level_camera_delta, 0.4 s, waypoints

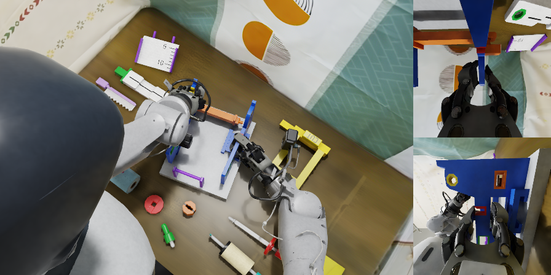R 81 1014 357, -63 0 78, 0 100 0, 33. L -35 975 478, 25 71 65, -93 0 36, 11. Camera 1105, 0 94 33, 100 0 0

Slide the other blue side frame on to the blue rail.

R500500501501495502467 L499500500500501499489
